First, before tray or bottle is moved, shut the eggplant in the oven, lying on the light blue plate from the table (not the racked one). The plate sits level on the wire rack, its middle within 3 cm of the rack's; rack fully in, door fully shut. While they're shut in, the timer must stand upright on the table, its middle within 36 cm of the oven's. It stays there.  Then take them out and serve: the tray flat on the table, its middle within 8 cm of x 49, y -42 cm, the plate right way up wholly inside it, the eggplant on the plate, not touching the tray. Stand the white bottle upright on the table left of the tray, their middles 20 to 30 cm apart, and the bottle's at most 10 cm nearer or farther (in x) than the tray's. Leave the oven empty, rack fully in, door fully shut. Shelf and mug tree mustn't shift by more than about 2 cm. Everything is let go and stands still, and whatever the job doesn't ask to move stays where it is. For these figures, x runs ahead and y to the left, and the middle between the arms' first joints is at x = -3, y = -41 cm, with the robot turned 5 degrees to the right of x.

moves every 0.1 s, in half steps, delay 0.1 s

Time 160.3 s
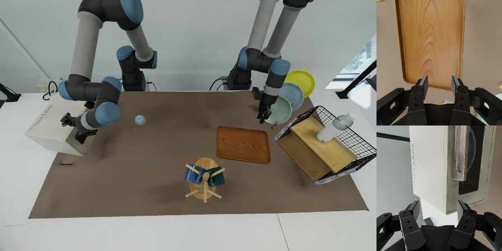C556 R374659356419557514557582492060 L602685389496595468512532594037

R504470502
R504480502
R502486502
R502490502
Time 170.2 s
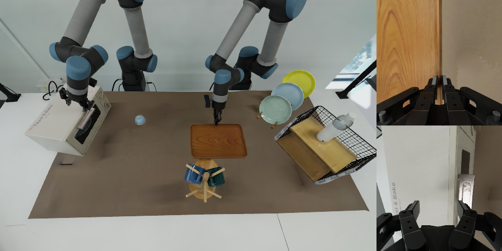C556 R368662387451587508586550486060 L538706398501595470496530595007

L308524571496482498493
L354520560496486498493
L403514543496492500493
L445510527
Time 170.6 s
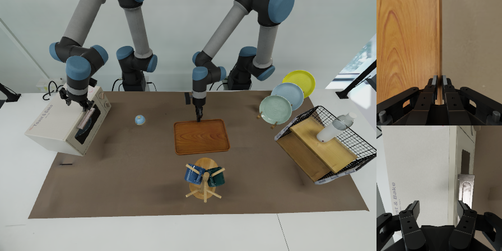C556 R368662387451587508586550486060 L516708405503595468489532594007

L472508515
L488508508
L494506504
L498506502
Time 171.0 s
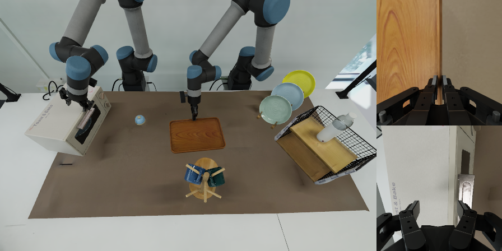C556 R368662387451587508586550486060 L513708407503595467489533594007

L500504502
hold
hold
hold
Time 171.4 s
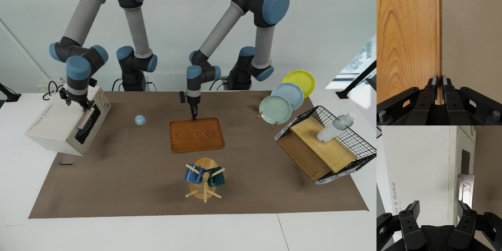C556 R368662387451587508586550486060 L512709407504594467489533594007

hold
L500516500
L500546500
L502560500
L502554500
L502538500
L502522500
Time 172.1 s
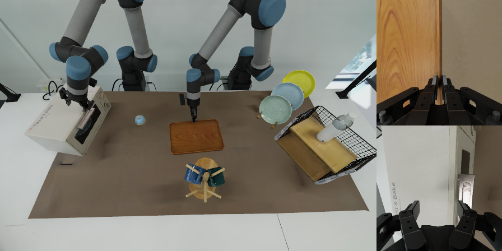C556 R368662387451587508586550486060 L512715407503594467489533594007

L502512500
L504506502
L504504502
L504502502
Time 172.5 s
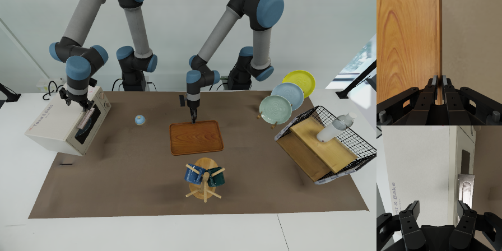C556 R368662387451587508586550486060 L512716407503594467489533594007

hold
hold
L500500500500500500540
L500498500500500500540
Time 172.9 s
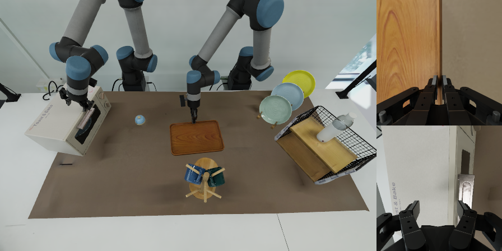C556 R368662387451587508586550486060 L513716407504595468489533594007

L498498498500500500540
L498496498500500500540
L498468498500500500535
L498438500500500500521
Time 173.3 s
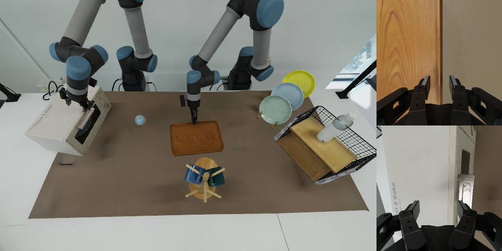C556 R368662387451587508586550486060 L513716407504595468489533594045

L498410500500500500507
L498390498500500500505
L498408498
L498434498
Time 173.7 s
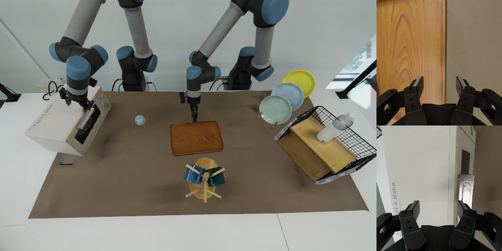C556 R368662387451587508586550486060 L513706407504595468489532594052

L498458498
L498476498
L498486498
L498490498
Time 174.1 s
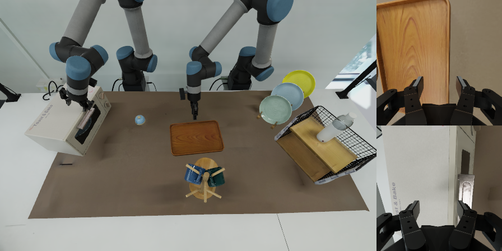C556 R368662387451587508586550486060 L513702407504595468489532594052

L498494498
L498496500
hold
hold
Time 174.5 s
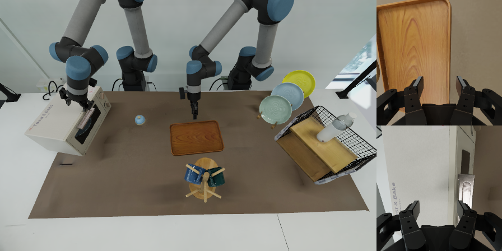C556 R368662387451587508586550486060 L512701407504595468489533594052

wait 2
L506498492500496500500
L521486469500486504500
L546466433500470508500
L581442390500450512500
L622414349500430518500
